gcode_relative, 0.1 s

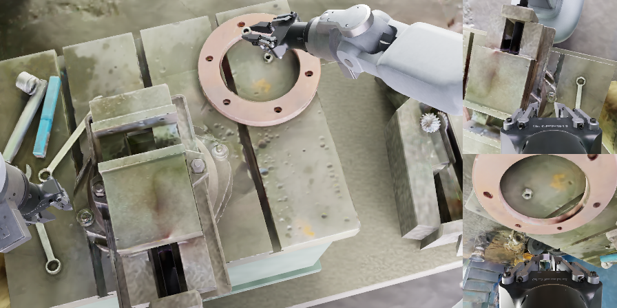R 698 -155 133, 56 53 -63, -69 73 0, 21. L 395 246 234, 4 -17 -99, -24 96 -17, 30. Camera 97 35 1199, 32 -8 -94, -25 -97 0

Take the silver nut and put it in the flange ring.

T1 G91 G1 X1.0 Y-1.1 Z-11.7 A-0.1 B-0.3 C-1.0 S0.0
T2 G91 G1 X0.0 Y0.0 Z0.0 A0.0 B0.0 C0.0 S30.7
